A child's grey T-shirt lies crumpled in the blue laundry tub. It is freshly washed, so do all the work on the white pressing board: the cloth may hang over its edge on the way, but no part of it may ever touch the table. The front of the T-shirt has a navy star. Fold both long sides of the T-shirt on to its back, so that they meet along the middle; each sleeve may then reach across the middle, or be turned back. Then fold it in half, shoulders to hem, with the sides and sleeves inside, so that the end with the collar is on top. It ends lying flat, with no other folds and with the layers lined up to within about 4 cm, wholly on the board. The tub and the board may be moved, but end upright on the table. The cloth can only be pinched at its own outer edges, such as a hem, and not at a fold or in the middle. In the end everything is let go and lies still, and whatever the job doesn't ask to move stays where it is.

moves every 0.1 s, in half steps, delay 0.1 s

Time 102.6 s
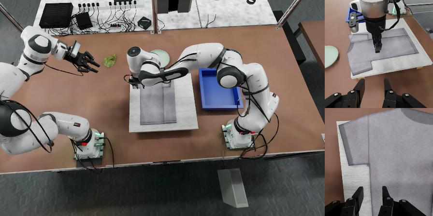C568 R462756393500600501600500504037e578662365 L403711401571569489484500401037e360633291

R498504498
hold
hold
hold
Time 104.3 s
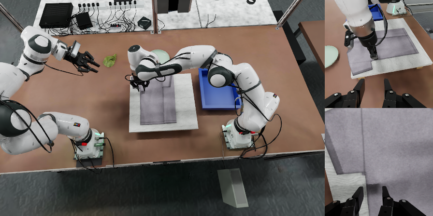C568 R462773394504598481600497504037e573677373 L403711401571569489484500401037e360633291

R487524487498500506500
R488518491
R488514493
R490514493
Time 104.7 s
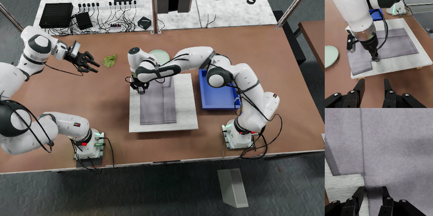C568 R462775393504598480600497504037e572679373 L403711401571569489484500401037e360633291

R490514493500500504464
R490514493500500504464
R490514493500500504464
R494518496500500504480
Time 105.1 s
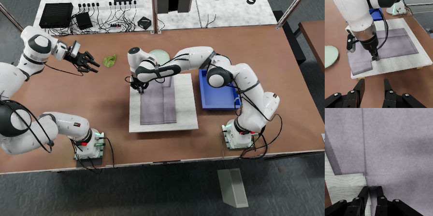C568 R461774393503598480600498504012e572679373 L403711401571569489484500401037e360633291

R494518496500500504488
R496518496500500504488
R498516494500500502488
R500516494
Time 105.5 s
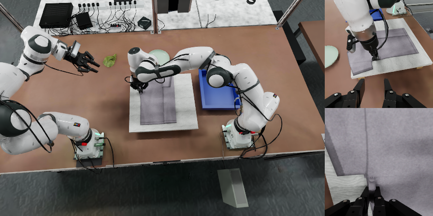C568 R461774393502598480600499504012e572679373 L403711401571569489484500401037e360633291

R502516494
R502516494
R502516494
R502480494500500506490
R504446492499500512490
R519412491499500518490
R540384494499500522490
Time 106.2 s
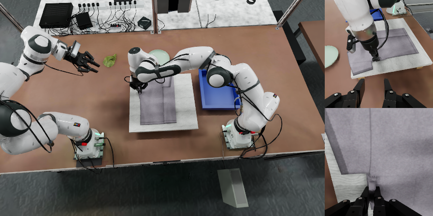C568 R458773393498598480600503504012e574677373 L403711401571569489484500401037e360633291

R572374498500500526490
R598378500502500526490
R622406497502500526490
R636436496504500526490
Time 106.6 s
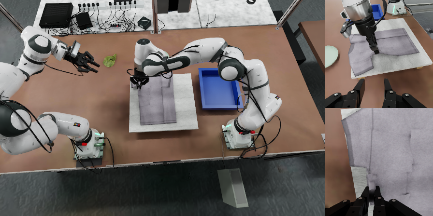C568 R461756393482596477598519503012e585663374 L403711401571569489484500401037e360633291

R620466495505500518490
R624490495507500518490
R623502493507502522490e592412427
R605504494507502518490e572428430
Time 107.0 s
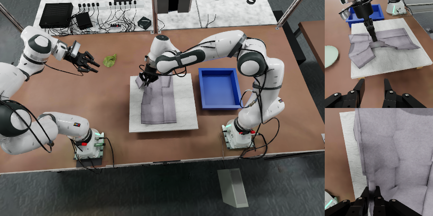C568 R473750393468592475594533504012e600649371 L403711401571569489484500401037e360633291

R612520501509502519490
R612528503509502521490
R594526502509502517490
R594544506509504519490
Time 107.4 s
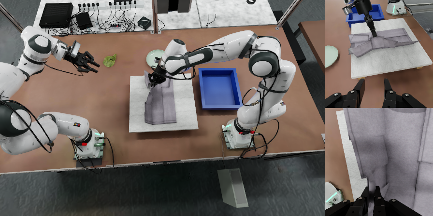C568 R484752393455586474588547503012e609642366 L403711401571569489484500401037e360633291

R586556503507504520490
R570548502507502516490
R562548502507502512490
R544546501503502510490
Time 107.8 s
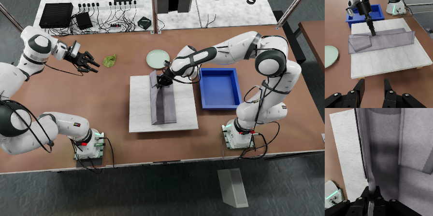C568 R494760393446581476582557503012e615641367 L403711401571569489484500401037e360633291

R532546500503500512490
R528550500501500512490
R524542497500500508525
R524538495498500502525
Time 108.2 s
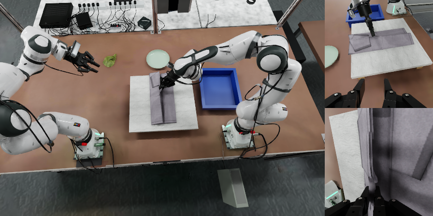C568 R497763394440577478578562504012e618642371 L403711401571569489484500401037e360633291

R527532492498500498525
R523524491500500498515
R516512497
R514506501
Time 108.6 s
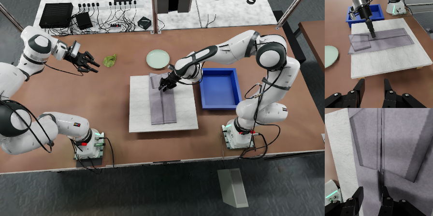C568 R498767393439576477578563503036e619645375 L403711401571569489484500401037e360633291

R512504501
R510500501
R506500498
R504498498
